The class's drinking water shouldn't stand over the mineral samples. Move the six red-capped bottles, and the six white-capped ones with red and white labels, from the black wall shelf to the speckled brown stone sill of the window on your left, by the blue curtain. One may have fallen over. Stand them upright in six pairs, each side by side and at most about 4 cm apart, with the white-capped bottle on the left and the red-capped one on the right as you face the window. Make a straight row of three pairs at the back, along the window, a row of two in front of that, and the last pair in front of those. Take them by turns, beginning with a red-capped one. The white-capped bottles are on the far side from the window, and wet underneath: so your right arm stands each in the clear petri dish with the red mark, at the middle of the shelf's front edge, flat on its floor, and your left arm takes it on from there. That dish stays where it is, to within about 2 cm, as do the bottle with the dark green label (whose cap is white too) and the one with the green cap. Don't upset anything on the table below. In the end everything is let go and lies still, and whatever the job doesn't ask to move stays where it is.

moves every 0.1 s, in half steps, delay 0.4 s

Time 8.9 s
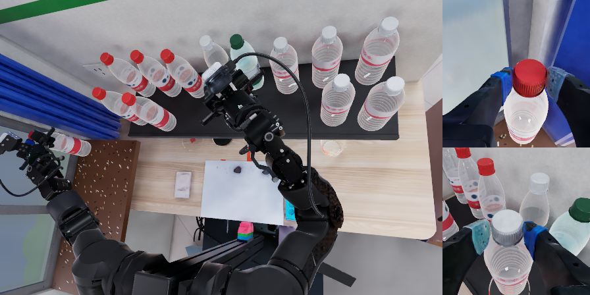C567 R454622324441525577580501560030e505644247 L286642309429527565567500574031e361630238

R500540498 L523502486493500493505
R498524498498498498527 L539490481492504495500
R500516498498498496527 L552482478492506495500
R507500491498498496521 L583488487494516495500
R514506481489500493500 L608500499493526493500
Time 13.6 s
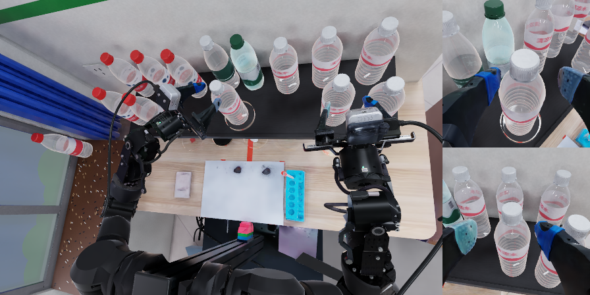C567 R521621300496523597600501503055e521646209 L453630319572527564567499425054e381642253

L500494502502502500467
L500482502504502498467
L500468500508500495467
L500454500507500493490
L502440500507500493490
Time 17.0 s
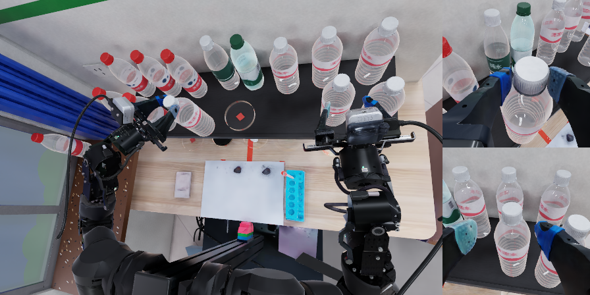C567 R521621300496523597600501503055e521646209 L427621310567525570573499431033e367637238

L354512478496448498470
L358520484496448500470
L360532486494446501470
L362548483494446499490
L366554481496448496490
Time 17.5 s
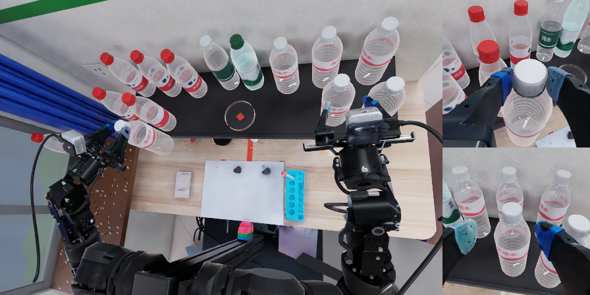C567 R521621300496523597600501503055e521646209 L393621300541525588591500458031e365640213

L366558479496450496490
L368558477496452498490
L366552477496452498490
L366548477496452496490
L364528477498458498490
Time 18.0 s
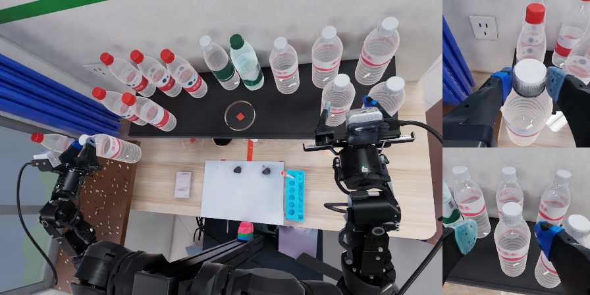C567 R521621300496523597600501503055e521646209 L358629296496525597600500504031e373646205

L362512479498464500490e463478519
L358498486498468502490
L356494488500470502490
L365496495500474500490
L374498505498476500490
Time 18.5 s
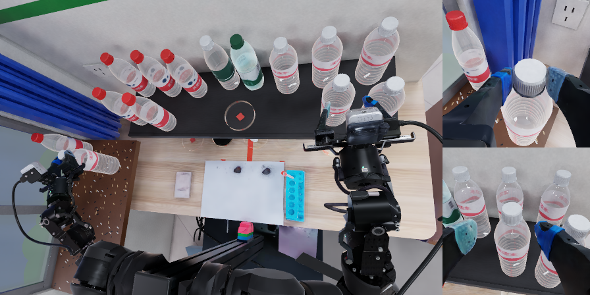C567 R521621300496523597600501503055e521646209 L324640290458527587590499544031e374647207

L411504511496484500490
L437510509496490502490
L468522507
L486526501
L496512500
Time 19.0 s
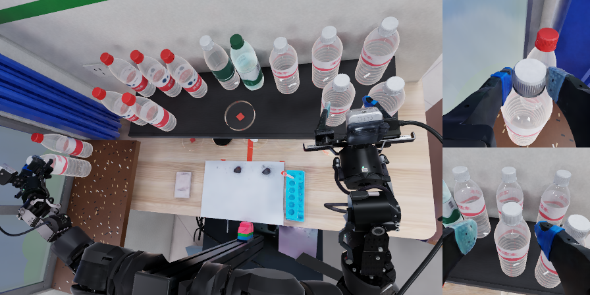C567 R521621300496523597600501503055e521646209 L291640288438527574576498565031e364639216

hold
L498492502
L498490502
L498492502
L498492502
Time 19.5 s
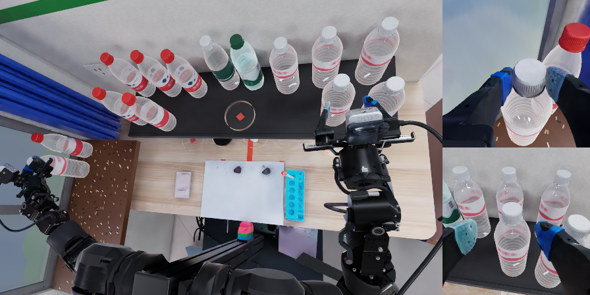C567 R521621300496523597600501503055e521646209 L285646289435527571574498567031e361636221

L500494502
hold
hold
hold
hold
hold
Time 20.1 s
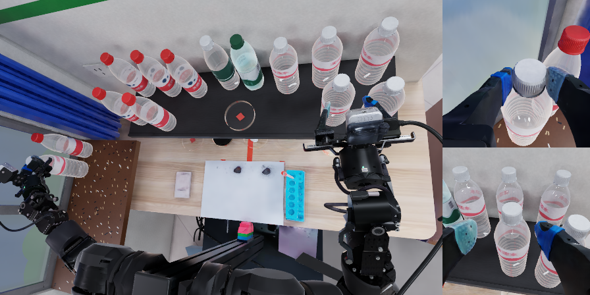C567 R521621300496523597600501503055e521646209 L285645289435527571574500567031e361636221

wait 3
L500510500
L500522500
L498522498500498500526
L500520498500500498526
L507500489500500498521
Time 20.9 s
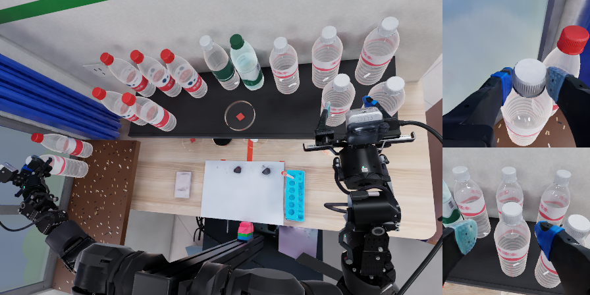C567 R521621300496523597600501503055e521646209 L285645289436527572574500567031e361636221

L516504477493498493505
L530494473491500493500
L542498472491502491500
L564506495491502493500
L580520515491502493500
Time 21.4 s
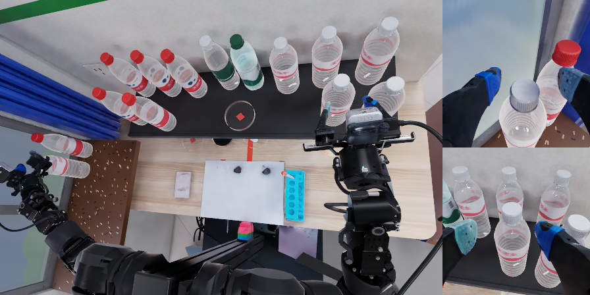C567 R521621300496523597600501503055e521646209 L285640290435520573575500566055e361636220

L604524541491502491500
L613518553491500493500
L623504560492506495500
L623498556494510495500
L626496548494520495500
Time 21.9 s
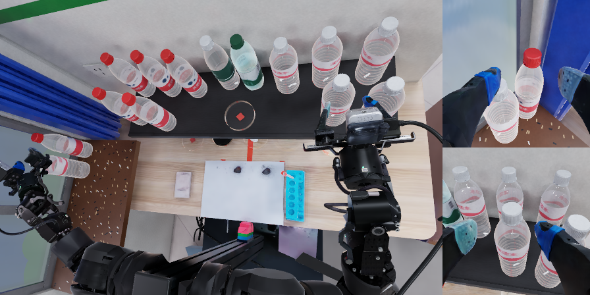C567 R521621300496523597600501503055e521646209 L300632291437521574576500565055e365640215

L630496539492528495500
L631496529492538495500
L632494523494548495500
L626498514492554497500
L619502506492556497500
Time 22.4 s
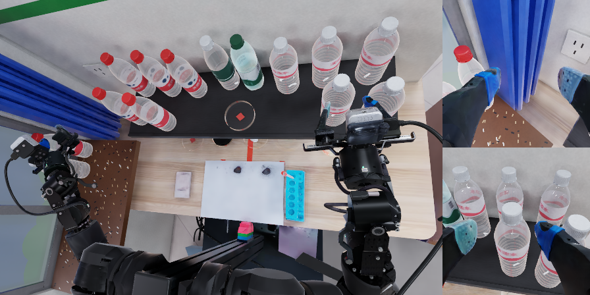C567 R521621300496523597600501503055e521646209 L331627305445522581583500556055e366643218

L610504501492554497500
L604506497492552497500
L596512498492548499500
L588512501492544499500
L569518504492532499500
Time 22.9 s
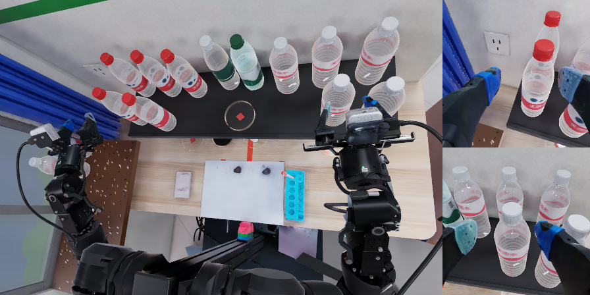C567 R521621300496523597600501503055e521646209 L364620310488522597599501512055e366642218

L547518506492522499500
L520520504492510499500
L500520502492500499500
L492522503492498499500
L492522503492498499500
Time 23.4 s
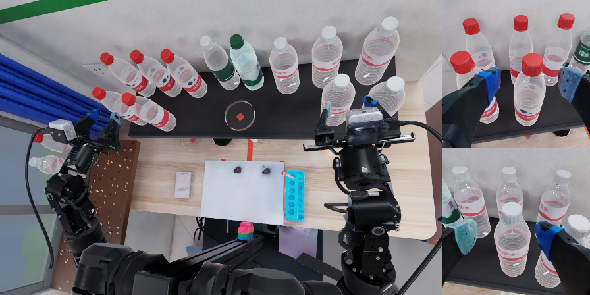C567 R521621300496523597600501503055e521646209 L387618309526523594596502473055e364640221

L492522503492498499500
L494522501492498499500
L496514500494498499500
L496510500
L498506500
hold
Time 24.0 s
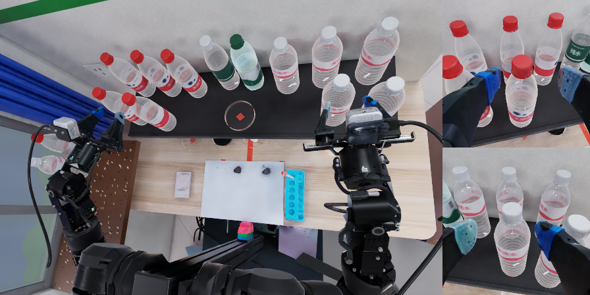C567 R521621300496523597600501503055e521646209 L389619310529524593595502470055e364640222

hold
hold
hold
L503510514
L506520528
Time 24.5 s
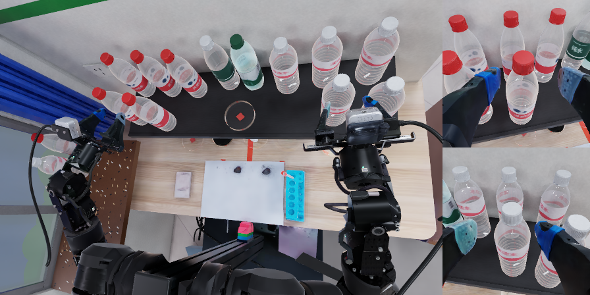C567 R521621300496523597600501503055e521646209 L389620310529526592595501470055e364640222

L510532543
L513538555
L512530549500500500493
L509516539500500500493
L504502522500500500460
L501500508500498498460
L498498500500498498464
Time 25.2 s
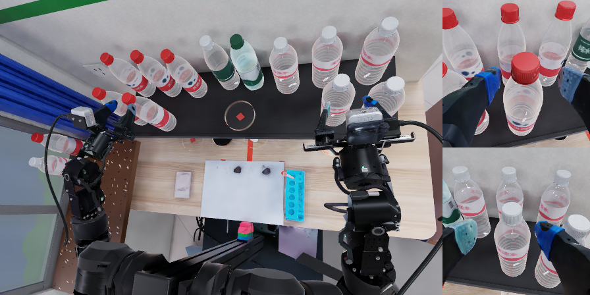C567 R521621300496523597600501503055e521646209 L391627319529527592595500470054e364640226

L502498500500500500470
L500484500504500498470
L500470500508500497470
L500458500508500497490
L500442500510500497490
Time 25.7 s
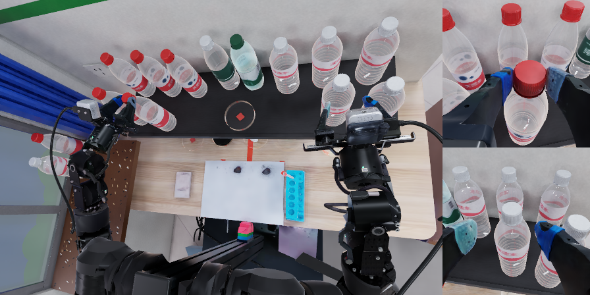C567 R521621300496523597600501503055e521646209 L392628323528527592596500471031e365640230

L502438500512500499490
L498440502512500501490
L500456502506500501490
L498468502502500500490
L496472502
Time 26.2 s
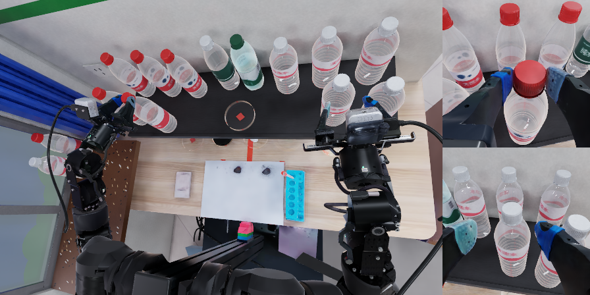C567 R521621300496523597600501503055e521646209 L392626322528529591596498471031e365639231

L496470502510500499490
L496470502512500499490
L496470502512498499490
L496470502512498499490
L498478500508500501490
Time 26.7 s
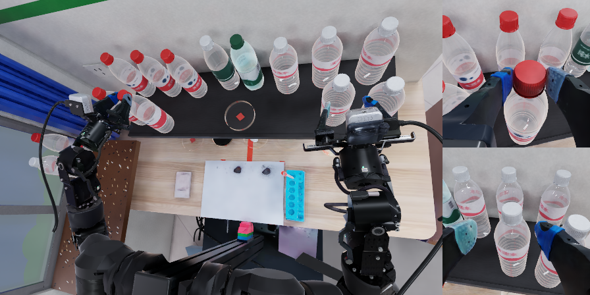C567 R521621300496523597600501503055e521646209 L393624322529532590595499470031e364637234

L498484500
L500488500
L502494500
hold
hold
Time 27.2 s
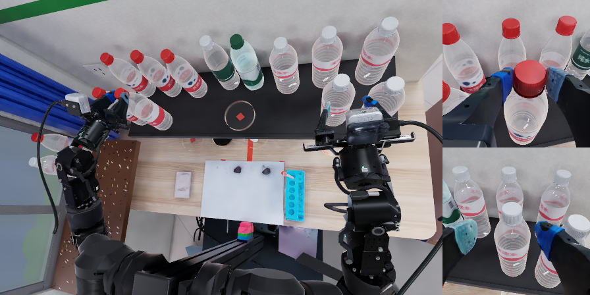C567 R521621300496523597600501503055e521646209 L392621323528529592596500471031e363636234

hold
R499510514500502500500 L487500489500498500490
R500522528500506500500 L474500476500496500490
R500536546498506500500 L446504454498490500490
R501538560500508502500 L429508438496486500490
R501528554500504502493 L406508428496476500490
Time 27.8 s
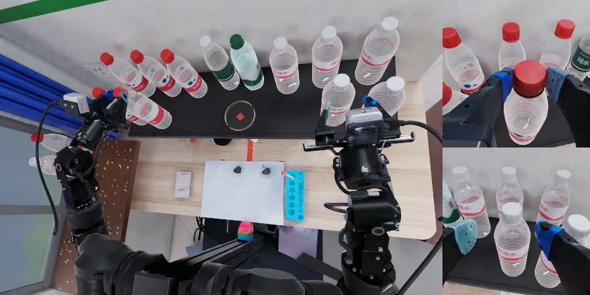C567 R521622300497524597600501503055e521646210 L392620322528527592596500471031e363637233

R498516542500500502493 L393508425498470498490
R500502524502500502460 L388514427498464500490
R499498510502500502460 L386516433498460500490
R500496504502500500465 L384526435496458498490
R502496502502500500471 L384534437496458498490
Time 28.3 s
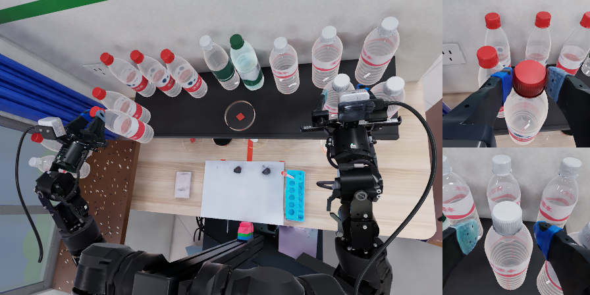C567 R521630311502525597600500498051e520646215 L374618309515526595599500485031e364640221

R502474502506502499471 L385550439496456498490
R502454502508502501471 L385554441496456498490
R494428502510498501490 L387554443496458496490
R488400503514496499490 L389554443498460498490
R462402507518488497490 L387548443498464498490e500494482
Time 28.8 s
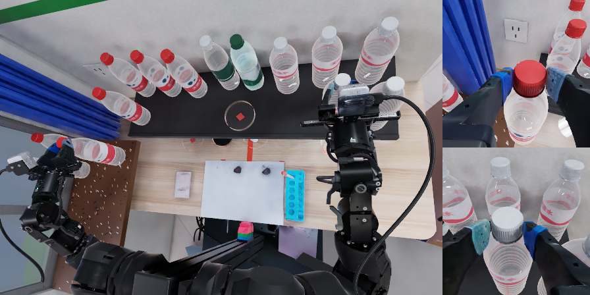C567 R521630313501525597600501498030e520646218 L345622292479525594598500521031e372647211

R440424507516480495490 L385544443496466496490e487484485
R408458508508468497490 L381528446494470499490
R392470509506462498490 L377512446498470500490
R385468512510460499490 L386502453498474502490
R383468512510458501490 L394500461498476500490
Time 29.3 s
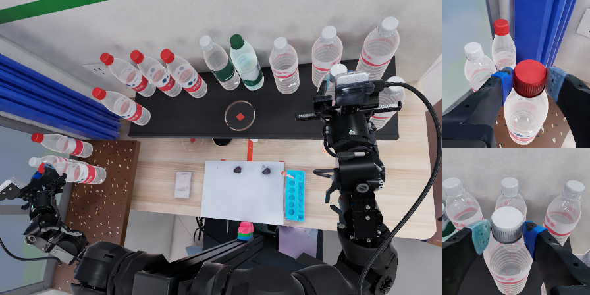C567 R517621314496527596600502503030e523643224 L315634278447526581583499555031e376649207

R383468514510462501490 L426508476498484500490
R387468517512466501490 L449514484498490500490e478472496
R385472520512468503490 L477526494e489482487
R385476520512470505490 L492530499
R393486519512476505490 L500522502
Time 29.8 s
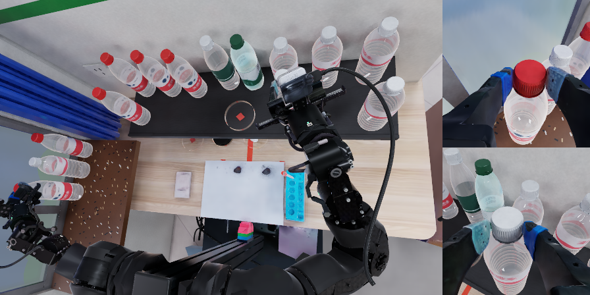C567 R490621316466531589594503535030e520642232 L287637265428527564566499575031e368643209

R401496516512480505490 L502510502
R425494512510486505490 L502502504
R445484509508488505490 L502500506
R472470506510494505490 L502500506e495490486
R488466505512498505490 L502500506e495490486
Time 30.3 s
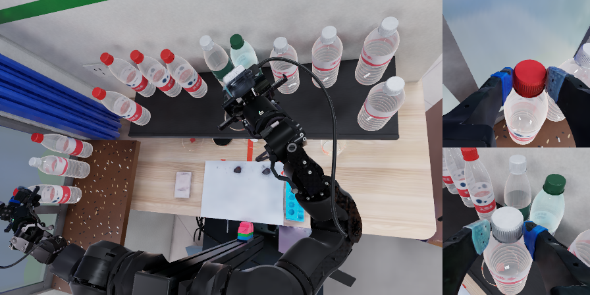C567 R463624320445530578582502557030e511643243 L281642263426527561563499577031e366640208

R496464504513500507490
R496464502513500507490
R496466502513500507490
R494466502513498507490
R496472500508498505490
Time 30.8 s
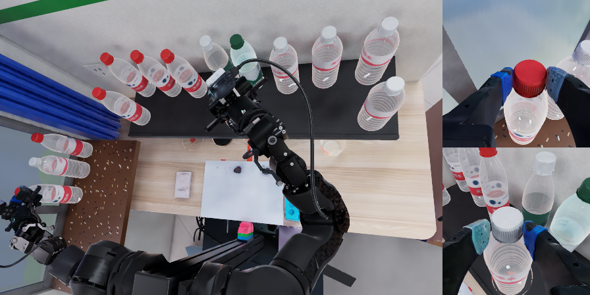C567 R455627322441532574579502561030e507644246 L282642263427528562564500576031e366640207

R498482500
R498490500
R498494500
R500496500
hold
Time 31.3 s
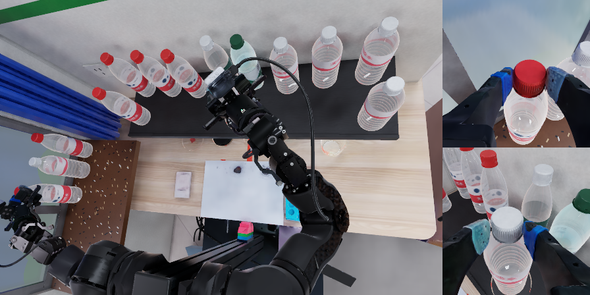C567 R454624322440527576579502562030e507644246 L282642264427527562565500576031e366639207

hold
hold
hold
R503506494 L500510498
R507512485 L500522498
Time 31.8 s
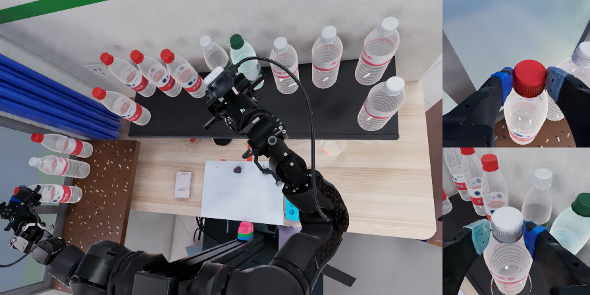C567 R454623322440526576579501562030e507644246 L282642264427527562565500576031e366639207

R507528487 L502524498500498500526
R505542494 L502524496498498498526
R504542498 L511502491498498496521
R502540500 L520502478493498491505
R502528500496502498527 L534488475493502493500e513496461
R502518498496500498527 L542494472491502491500e516494454
R507500491496500498521 L566508496489508493500
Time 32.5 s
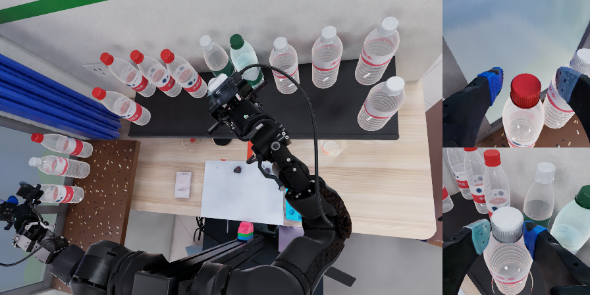C567 R455626320439524576578501562030e508646243 L282640265425522563565500576053e366640206

R517506483489502493500 L584520517491512493500
R532492473489504493500 L607530535491516491500
R545486468489504493500 L622528542491516491500
R576502470489510493500 L631524549493520493500
R598522474489516493500 L631520549493522493500e526510480
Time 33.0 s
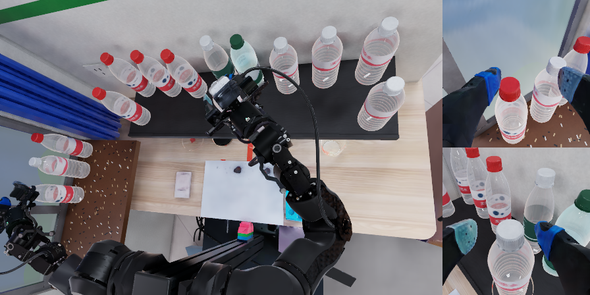C567 R455624319438519576578501563055e509646241 L293630265428520567568500573055e369640200

R622540472485524491500 L628518547491524493500e517504483
R632544467485528493500 L630518547490530495500
R640542466485532493500 L628518547491534493500
R638542464484536495500 L626516548491538493500
R640542464486542495500 L626512546490540495500
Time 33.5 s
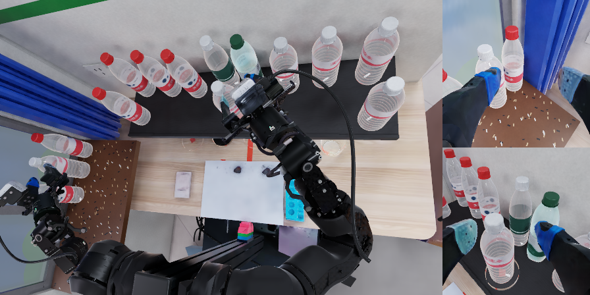C567 R471615312444518581582500557055e517644235 L323629278441520578580500560055e376644196

R638542464486544497500 L628506547492544497500
R637544462484546497500 L628506547492548497500
R639542462484550499500 L628506545492550497500
R628544465484548501500 L630504539492554497500
R616542468484544503500 L631504535492556499500
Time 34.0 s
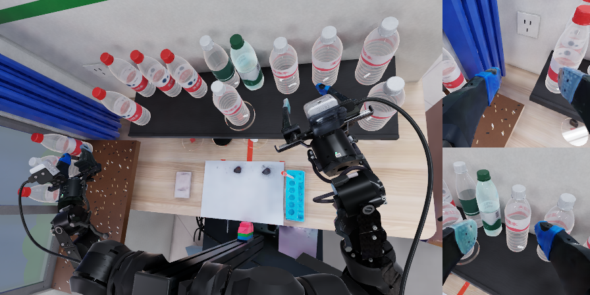C567 R505616303471517594596501530055e524643215 L356627291471522593596501530055e374643198

R586542475482532505500 L629506531492554501500
R563542481482522505500 L629506527492554501500
R533540489484512503500 L628506523492554501500
R516540495484506503500 L628506521492552503500
R506540498484502503500 L630510519492548505500
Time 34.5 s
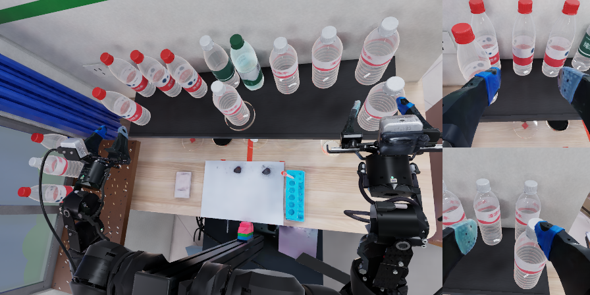C567 R534616296508517598600500492055e522644206 L391623302518523596598501481055e365639210

R506538498484502503500 L630508519494544504500
R506538498484502503500 L626506518496538502500
R506538498484502503500 L620506514496532502500
R504526498490502503500 L589510511496520502500
R500516498494500502500 L563512507494514502500
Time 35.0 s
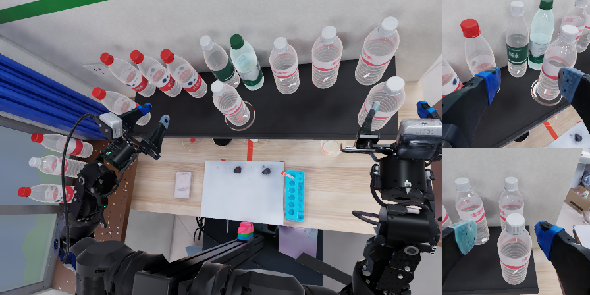C567 R539616294514517597599500486055e521644205 L424621307559524577579501439055e360630232

R500508500 L532514503494506504500
R500506500 L514514501496502504500
L506514499495502506500
L506516499494502504500
L506514499494502504500
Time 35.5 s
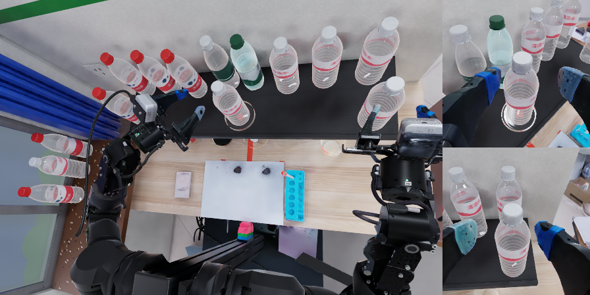C567 R540620294515523596599501484055e521644205 L446620310573523564566500425055e372637249

L506516499494502504500
L506512499
L504506500
L502504500
hold
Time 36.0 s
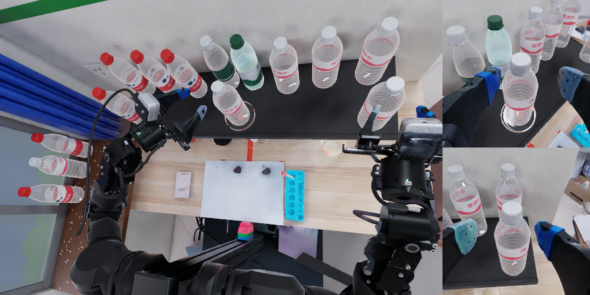C567 R540621294515523596599501484055e521644205 L446621310573524564566500425055e373637250

hold
hold
L509510511
L518520523
L531532538
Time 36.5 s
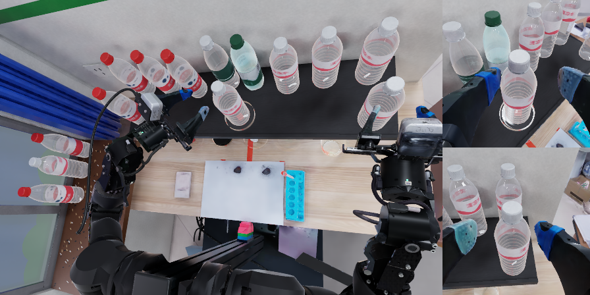C567 R540621294515523596599501484055e521644205 L447622310573526563565500424055e374638251

L540536549
L536530541498500500493
L529518530498500500493
L515504515502500498460
L506500503500500498460
L498500502500498500464
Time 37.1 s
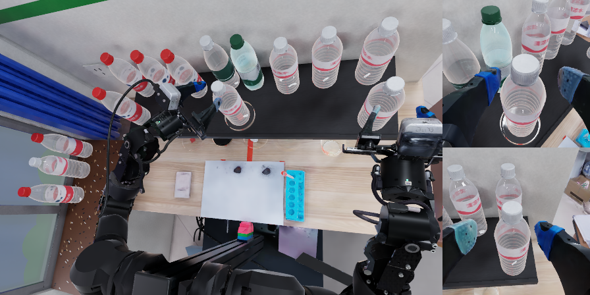C567 R540621294515523596599501484055e521644205 L453629318573527563565500424054e380640254

L500500500500500500470
L502486498502500496470
L500472500503500494470
L500458500505500494490
L502444500505500494490
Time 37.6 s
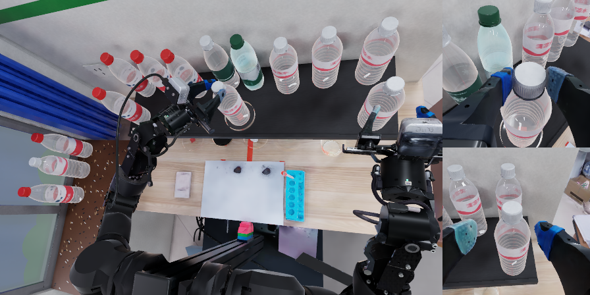C567 R540621294515523596599501484055e521644205 L456630321573526563565500424031e383640256

L502440500507500493490
L502436502509500491490
L502450502505500494490
L502462502504500498490
L502466502506500496490
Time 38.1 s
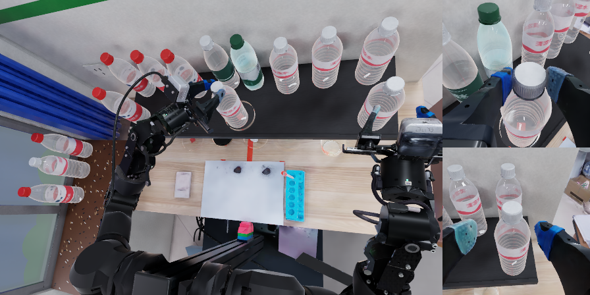C567 R540621294515523596599501484055e521644205 L456629321573530562565500424031e384639257

L500466504507500493490
L502470502507500491490
L502468502507500491490
L502468502507500493490
L502474502507500493490
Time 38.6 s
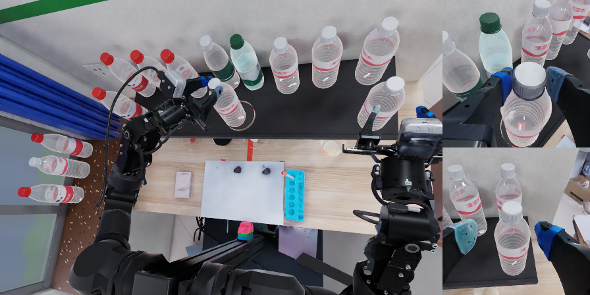C567 R540621294515523596599501484055e521644205 L456626321572532562565500424031e384637259

L500482502506500496490
L500494500
hold
hold
L482498496500496500490
